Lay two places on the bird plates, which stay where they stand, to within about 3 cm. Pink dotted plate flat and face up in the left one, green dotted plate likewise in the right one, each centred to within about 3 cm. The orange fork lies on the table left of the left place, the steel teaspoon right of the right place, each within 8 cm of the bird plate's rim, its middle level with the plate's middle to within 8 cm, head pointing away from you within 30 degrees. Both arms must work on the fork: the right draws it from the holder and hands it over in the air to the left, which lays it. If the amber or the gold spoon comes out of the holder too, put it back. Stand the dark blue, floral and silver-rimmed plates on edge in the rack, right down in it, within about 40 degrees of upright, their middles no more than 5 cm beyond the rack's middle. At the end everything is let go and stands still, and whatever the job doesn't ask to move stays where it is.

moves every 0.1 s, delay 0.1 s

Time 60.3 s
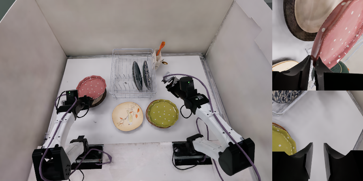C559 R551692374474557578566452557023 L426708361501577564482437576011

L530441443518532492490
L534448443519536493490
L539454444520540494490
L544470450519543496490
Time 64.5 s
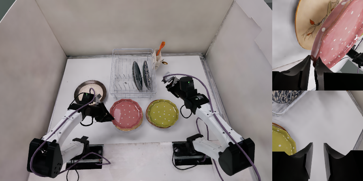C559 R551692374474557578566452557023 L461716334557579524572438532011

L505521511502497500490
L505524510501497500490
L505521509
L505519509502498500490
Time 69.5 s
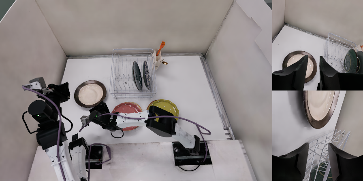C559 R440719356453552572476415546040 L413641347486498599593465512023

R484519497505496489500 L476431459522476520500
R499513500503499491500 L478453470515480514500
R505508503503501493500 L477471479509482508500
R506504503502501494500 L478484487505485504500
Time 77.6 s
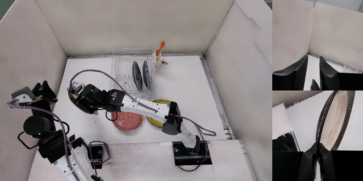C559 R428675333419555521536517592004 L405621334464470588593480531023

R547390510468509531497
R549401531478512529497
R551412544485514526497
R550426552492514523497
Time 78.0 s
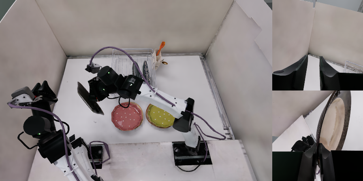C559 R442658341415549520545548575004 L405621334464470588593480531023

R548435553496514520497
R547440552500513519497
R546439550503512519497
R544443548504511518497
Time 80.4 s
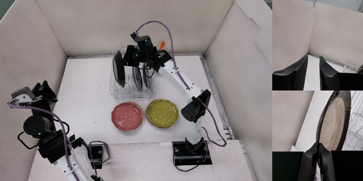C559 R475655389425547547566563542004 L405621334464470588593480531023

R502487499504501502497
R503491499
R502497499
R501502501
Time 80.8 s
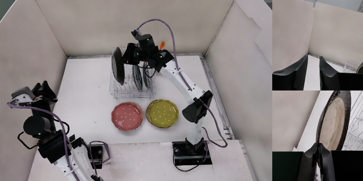C559 R475651388424542549564563544004 L405621334464470588593480531023

R500506502
R500507502
R500507502
R500507502
R500507502
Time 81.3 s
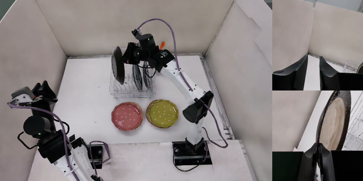C559 R476650388424541550563563545004 L405621334464470588593480531023

R500507502
R500507502
R499507501
R499506501
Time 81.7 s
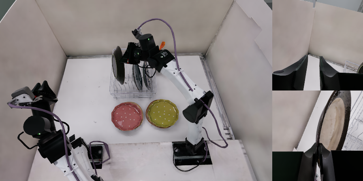C559 R476650389424542551564563544004 L405621334464470588593480531023

R499506500
R500505501
R499505501
R499504501
R499504500
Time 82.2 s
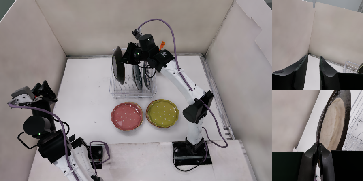C559 R476650389425542551564563544004 L405621334464470588593480531023

R499504501
R500503507499504501497
R500503513500508502497
R500509520500513503497
R499513526500517504497
R499513527500518505497
R498509525501518505497
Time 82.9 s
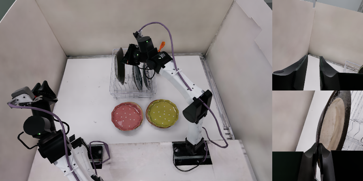C559 R477656393431545557569563535004 L405621334464470588593480531023

R495504518502512505497
R493502511502507504497
R492499507502504503497
R493498505502502503497
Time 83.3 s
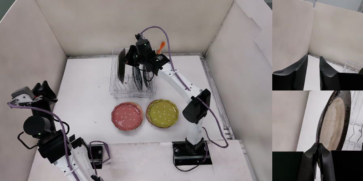C559 R478660397437545564573563527004 L405621334464470588593480531023

R493497504502502503497
R494497504502501503497
R494496504502501503497
R494497503502501503497
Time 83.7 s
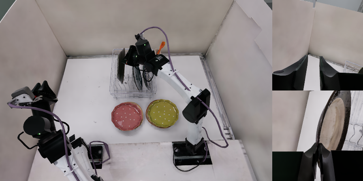C559 R477660397437544564572564527004 L405621334464470588593480531023

R494497503502501502497
R496498502
R498499502
hold
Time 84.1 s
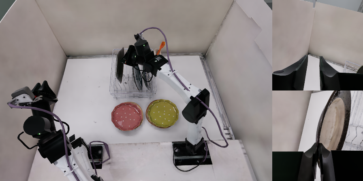C559 R476660398437542565571564527004 L405621334464470588593480531023

R501498501
R501498501
R501497500
R501497500
R501497500
R501497500
R501497500
R501497500
R500501502
R499504503499500500497
R499513505497500499497
R498523507496501497497
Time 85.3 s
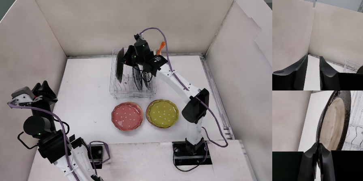C559 R476660398437543565572564527004 L405621334464470588593480531023

R500532508494501496497
R501537507493501495497
R504539506493501495497
R506542506492502494497
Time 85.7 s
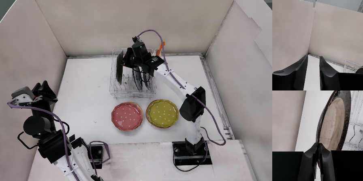C559 R474668400439547563574563524004 L405621334464470588593480531023

R507544505492502494497
R506545506491502494497
R506542504492501494497
R505537503492501495497
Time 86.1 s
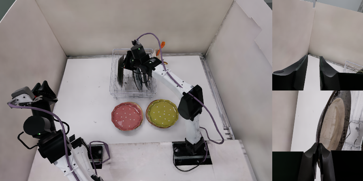C559 R475676401441553562576561521004 L405621334464470588593480531023

R506530501494501496497
R505525499494500496497
R504522497495500497497
R503519496495500497497
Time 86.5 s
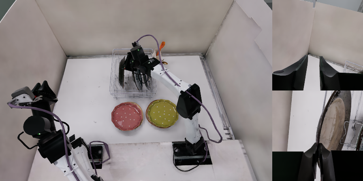C559 R476681403444555561578560518004 L405621334464470588593480531023

R503516496496500498497
R503516496496499498497
R503516496496500498497
R503515496496499498497
R503514496496499498497
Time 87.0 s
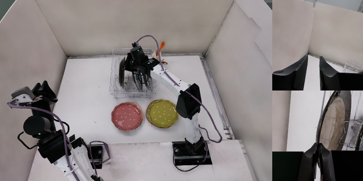C559 R476683403444556561579559517004 L405621334464470588593480531023

R502509496497499498497
R502505497
R502504497
R502504497
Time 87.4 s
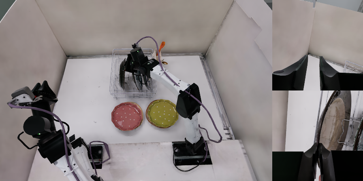C559 R476685403445557560579559517004 L405621334464470588593480531023

R502504498
R502503498
R502503499
hold
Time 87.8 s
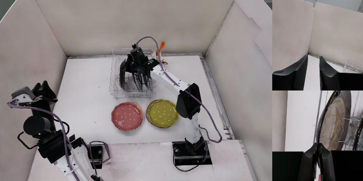C559 R476685402445559559579559516004 L405621334464470588593480531023

hold
hold
hold
hold
R499499500500500501525
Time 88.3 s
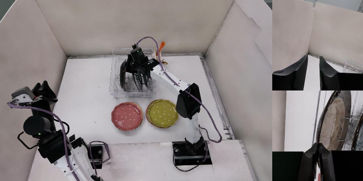C559 R477686402445559559580558516004 L405621334464470588593480531023

R499499500500500500525
R500499500500500500522
R504507496497501497500
R507511495496501495500
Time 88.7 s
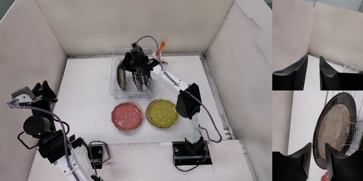C559 R475682404442554560577561519028 L405621334464470588593480531023

R507512495496502495500
R506511495496501496500
R503507496496502496500
R499501498498502497500
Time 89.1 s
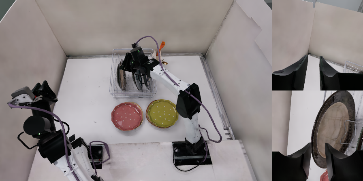C559 R475683403442556560577561518028 L405621334464470588593480531023

R496502494497502497500
R493506491497501497500
R503500482498499496500
R512490474501496496500
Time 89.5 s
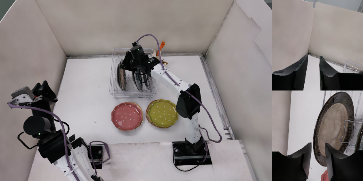C559 R476681402444557560579559517028 L405621334464470588593480531023

R530473480510494494500
R545457488520491493500
R555451501529488491500
R563457514534488490500
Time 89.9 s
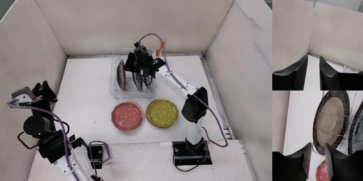C559 R483674397444555562580554525028 L405621334464470588593480531023

R564479520536487488500
R559497520536486487500
R556512518537484486500
R554515518538483486500
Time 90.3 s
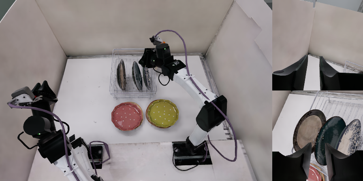C559 R507667402445541573583535543028 L405621334464470588593480531023

R555516518540483486500
R555514517542483486500
R555517515542483486500
R554519513541483486500
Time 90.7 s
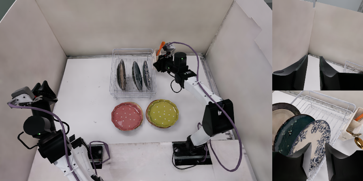C559 R528678408443528577582510557028 L405621334464470588593480531022

R548519520536485487500
R540521528531487488500
R519528540519490492500
R504535544508494495500
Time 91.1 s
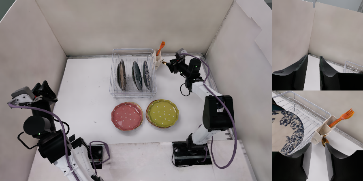C559 R547683416440511579577484561028 L405621334464470588593480531022

R492527536503495498500
R488515526503495499500
R488507511503495499500
R489505505502496499500
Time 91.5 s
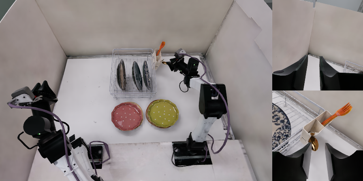C559 R549692427439511578576481562028 L405621334464470588593480531022

R490506502501496499500
R491507501501496499500
R491507501501496500500
R492508500500496500500
